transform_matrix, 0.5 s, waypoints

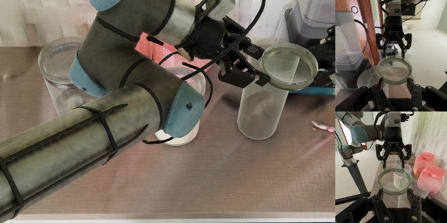R 563 -263 269, 0 82 -57, 100 0 0, 61. L 563 -166 270, 0 -81 -58, -100 0 0, 60. Camera 12 0 861, 61 0 -79, -1 -100 -1
right matrix: 0.003 1.000 0.002 0.563 0.574 -0.003 0.819 -0.263 0.819 -0.002 -0.574 0.269; gripper: 0.061
left matrix: 0.000 -1.000 0.002 0.563 -0.580 -0.002 -0.815 -0.166 0.815 -0.001 -0.580 0.270; gripper: 0.060

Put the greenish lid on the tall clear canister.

right matrix: 0.002 1.000 -0.002 0.595 0.572 0.000 0.820 -0.257 0.820 -0.002 -0.572 0.270; gripper: 0.060
left matrix: -0.004 -1.000 -0.002 0.594 -0.577 0.004 -0.817 -0.165 0.817 -0.002 -0.577 0.271
